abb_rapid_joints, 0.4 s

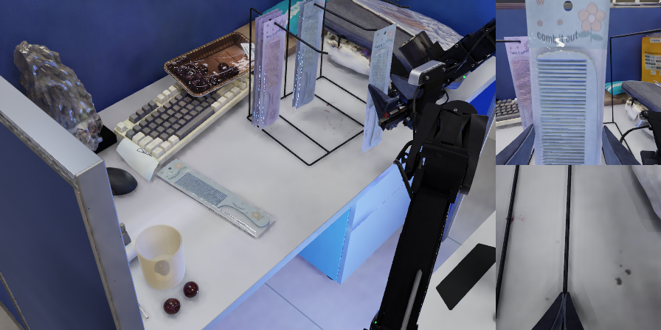R joints 4 103 49 5 -4 13, 420 -257 12, 61 10 -78, -5 -98 -17, 4. L joints -68 127 70 81 -60 25, 332 -108 196, 98 -10 15, -10 -99 -5, 60. Camera -135 694 843, 52 -49 -70, -69 -73 0
T_ROB_R: MoveAbsJ [3.7,102.7,48.6,5.3,-3.8,12.6], vmax, fine, tool0;
T_ROB_R: g_MoveTo 4.1;
T_ROB_L: MoveAbsJ [-68.1,127.4,69.6,81.4,-59.9,25.2], vmax, fine, tool0;
T_ROB_L: g_MoveTo 60.4;

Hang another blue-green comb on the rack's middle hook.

T_ROB_R: g_MoveTo 0.0;
T_ROB_L: MoveAbsJ [-66.8,129.8,73.0,80.9,-60.1,24.9], vmax, fine, tool0;
T_ROB_L: g_MoveTo 46.9;
